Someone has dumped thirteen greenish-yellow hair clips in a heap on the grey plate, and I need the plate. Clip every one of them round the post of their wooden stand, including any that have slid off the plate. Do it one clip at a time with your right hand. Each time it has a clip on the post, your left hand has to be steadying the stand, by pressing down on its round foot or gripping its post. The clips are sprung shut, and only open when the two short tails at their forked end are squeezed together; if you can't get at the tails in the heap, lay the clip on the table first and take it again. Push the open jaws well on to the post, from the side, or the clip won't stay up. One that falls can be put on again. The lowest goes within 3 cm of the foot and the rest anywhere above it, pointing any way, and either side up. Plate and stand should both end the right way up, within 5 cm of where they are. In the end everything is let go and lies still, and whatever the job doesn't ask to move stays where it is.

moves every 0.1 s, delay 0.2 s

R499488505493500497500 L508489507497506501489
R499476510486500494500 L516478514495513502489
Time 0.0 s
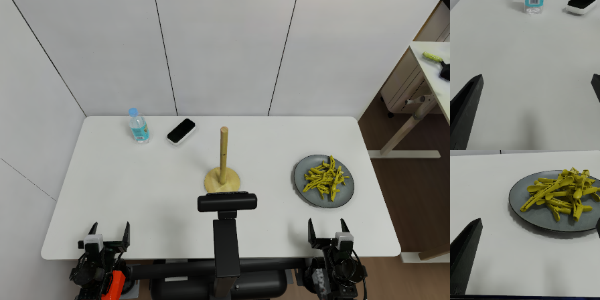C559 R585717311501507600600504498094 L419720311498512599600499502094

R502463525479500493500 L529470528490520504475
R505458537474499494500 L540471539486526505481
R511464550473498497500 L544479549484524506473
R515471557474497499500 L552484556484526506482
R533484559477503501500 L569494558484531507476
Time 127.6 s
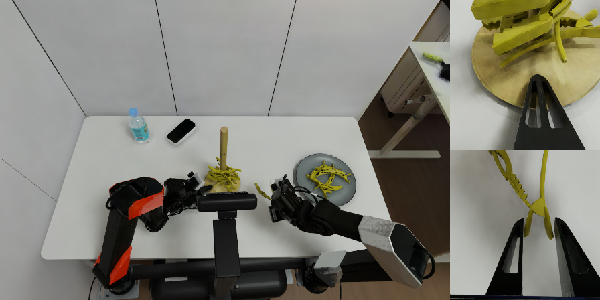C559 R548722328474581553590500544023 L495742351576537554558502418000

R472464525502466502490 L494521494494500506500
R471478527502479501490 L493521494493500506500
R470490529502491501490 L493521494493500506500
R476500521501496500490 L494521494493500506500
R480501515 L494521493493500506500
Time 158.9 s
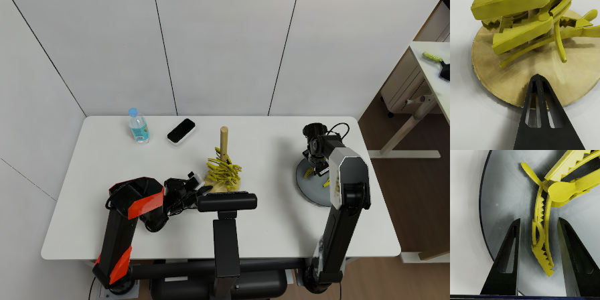C559 R594740370527593524547509412029 L495742351576537554558502418000

R498501500499499500471 L493520494494500506500
R498501500500499500471 L494520493494500505500
R498501500500499500484 L494520493494500505500
R498500500500499501486 L494521494494500506500
R498500500500499500486 L493521494494500506500
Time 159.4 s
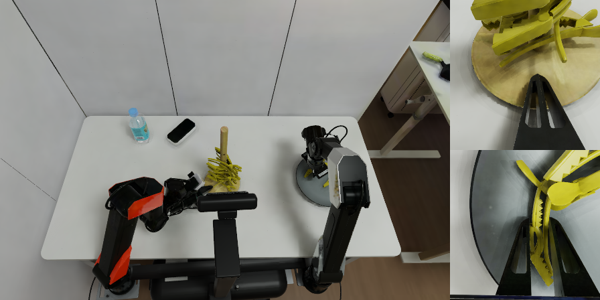C559 R594741369527593523548508412015 L495742351576537554558502418000

R499500500500499500486 L493521494493500506500
L493521494493500506500
L494521494494500506500
L494521494494500506500
L494521494493500506500
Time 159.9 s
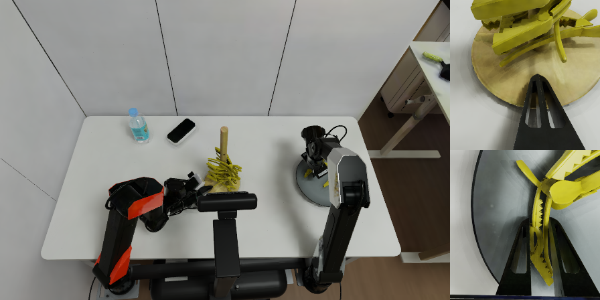C559 R594741370527593523548508413015 L495742351576537554558502418000

L494521494494500505500
L494521494494500505500
L494521494494500506500
L494521494493500506500
L493521494493500506500
R500486500 L493521494494500506500
R500471500 L494521494494500506500
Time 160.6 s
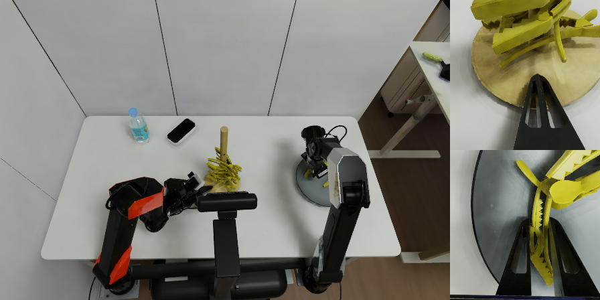C559 R594741369527593523548508413014 L495742351576537554558502418000

R493459497500507500490 L494521494493500506500
R485455492501513500490 L494521494493500506500
R465475479500527499490 L494520494494500506500
R451496468499539499490 L494520494494500505500
R441509461496541499490 L493520494494500505500
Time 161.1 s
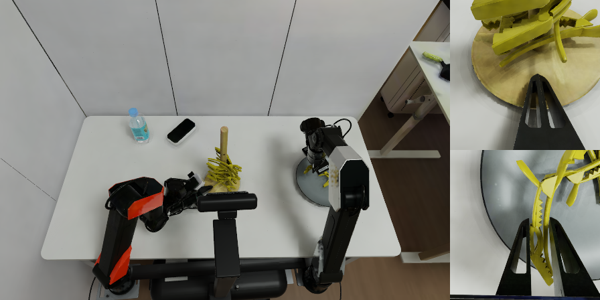C559 R590729365529594517533507406014 L495742351576537554558502418000

R441512461495541499490 L493520494494500506500
R443511463495539500490 L494520494494500506500
R446510464496538500490 L494521494493500506500
R463518475497526499490 L494521494494500505500
R477526486498513499490 L494521494494500505500
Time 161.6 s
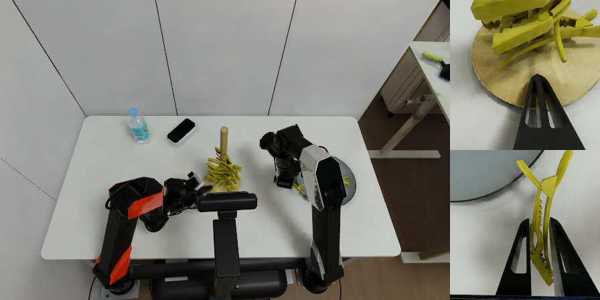C559 R560733345528595485449502414014 L495742351576537554558502418000

R493528494499506499490 L494521494494500506500
R499524497 L494521494493500506500
R501513499500500499532 L494521494493500506500
R501504500500501499532 L494521494494500506500
R501500501500501499525 L494520494494500506500
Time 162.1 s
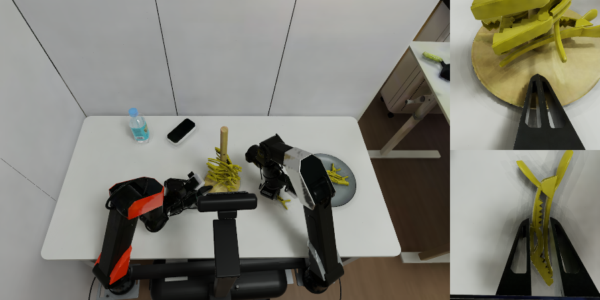C559 R554743341526594481440500420020 L495742351576537554558502418000

R501500501500500499507 L493520494493500506500
L493520494493500506500
L493520494494500505500
L494520494494500505500
L494520494494500505500
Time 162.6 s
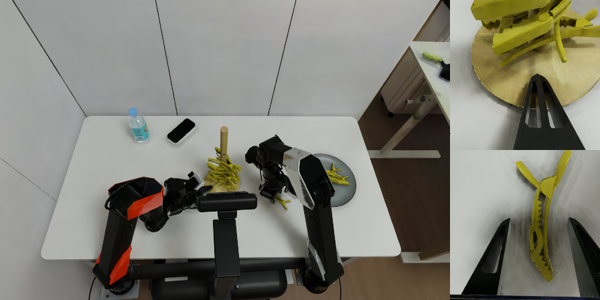C559 R554743341527594480440500420045 L495742351575537554558502418000

L494521494494500506500
L494521494494500506500
L494521494494500505500
L494521494494500505500
L494522494494500506500
L494522494493500506500
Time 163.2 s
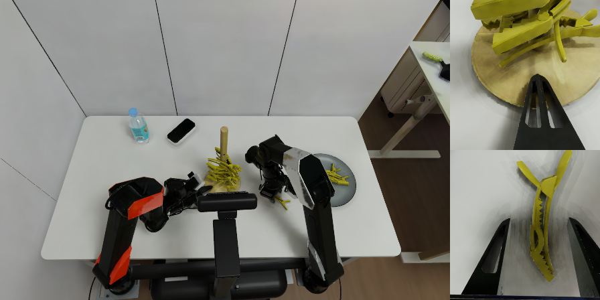C559 R554743341527594480440500420045 L495742351576537554558502418000

L494521494493500506500
R500486499499497502500 L494521494494500506500
R501472499498494504500 L494521494494500506500
R501476499496480513500 L493521494493500506500
R502487499495468521500 L493521494493500506500
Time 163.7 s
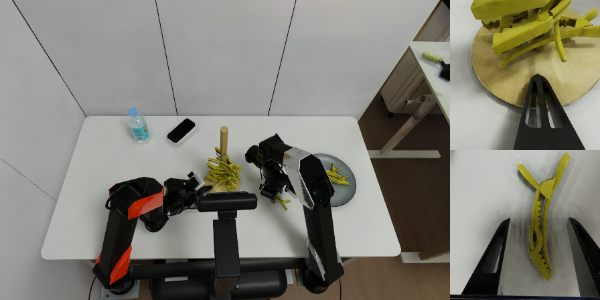C559 R555739340527594479443498418045 L495742351576537554558502418000

R506495497496464523500 L494521494494500506500
R507497496498463522500 L494521494494500505500
R506498495501462521500 L494521494494500505500
R506498495503462521500 L494521494494500506500
R506498495506462520500 L494521494493500506500
